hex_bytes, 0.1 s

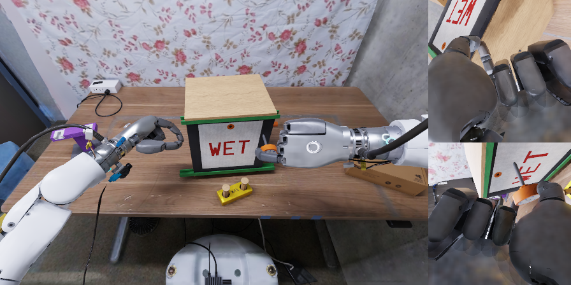R 130 365 305, -27 61 75, 93 36 4, 38, tips -60 -141 229, -60 -192 232, -20 -142 134, -1 -145 130, 17 -145 120. L -93 404 378, 77 63 5, -8 1 100, 0, tips -67 163 209, -69 170 211, -35 150 115, -16 152 116, 7 157 113. Camera 609, -1 74 68, 100 1 0

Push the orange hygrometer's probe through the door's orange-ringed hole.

7E17B380F80D7F7804FFF8008008008008008008008008008008008008008008008327F17D9800800800FFF800800800800800800800800800800800800800800800
